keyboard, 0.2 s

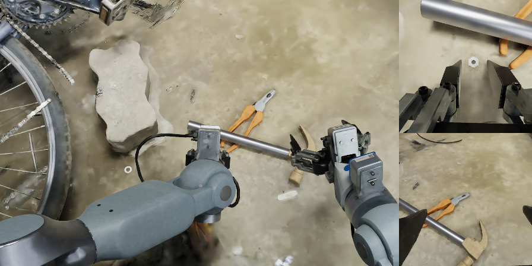R 221 962 359, -19 58 79, 96 -4 27, 101. L 20 1174 382, 2 87 50, 100 0 -5, 28. Camera 1188, 0 94 34, 100 0 0

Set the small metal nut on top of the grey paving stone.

L> f1 w1 x28
